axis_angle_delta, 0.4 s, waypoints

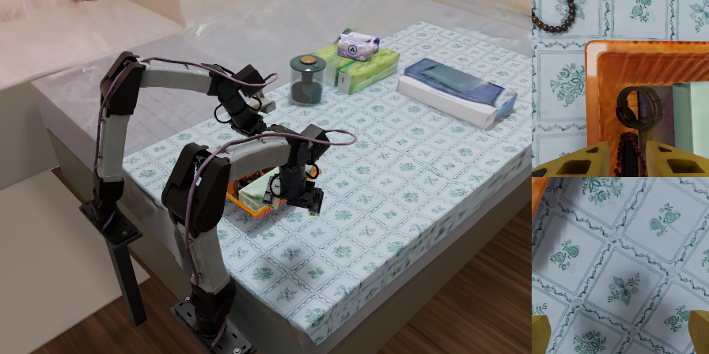R 300 -179 138, 23 16 -96, 54 -84 -1, 79. L 441 109 128, 44 -13 -89, 3 -99 16, 20. Camera -325 -769 943, 52 57 -64, 74 -67 0

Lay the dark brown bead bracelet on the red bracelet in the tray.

right position: 0.0 0.0 0.0; gripper: 8.0
left position: 11.3 8.1 -1.6; rotation: 0.96 0.05 -0.26 7.7; gripper: 2.6
